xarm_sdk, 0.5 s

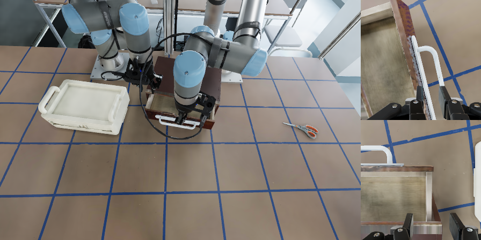R 405 -89 249, 0 0 -100, -18 -98 0, 48. L 525 68 227, -14 4 -99, 90 -41 -15, 24. Camera 876 8 809, -50 7 -86, 3 100 6
right.set_servo_cartesian([405.2, -88.9, 249.3, -179.8, 0.2, -10.3])
right.set_gripper_position(462)
left.set_servo_cartesian([525.1, 68.0, 227.3, -171.4, 1.1, 65.6])
left.set_gripper_position(231)

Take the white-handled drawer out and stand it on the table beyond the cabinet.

right.set_servo_cartesian([403.6, -89.0, 234.3, -179.8, 0.2, -10.8])
right.set_gripper_position(464)
left.set_servo_cartesian([485.9, 156.4, 229.1, -176.3, 2.0, 22.3])
left.set_gripper_position(378)
